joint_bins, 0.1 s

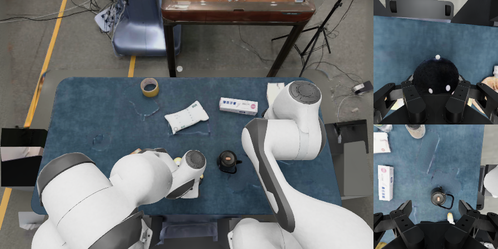R joints 1 -42 0 -154 -1 113 46, 329 -250 322, 1 -1 -100, -100 -1 -1, 85. L joints -31 2 -17 -166 2 156 81, 192 39 39, -14 15 -98, -7 98 16, 63. Camera 51 4 1112, 38 2 -93, 3 -100 -1

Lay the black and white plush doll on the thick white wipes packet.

128 128 128 128 128 128 128 255 128 122 127 127 123 124 131 68
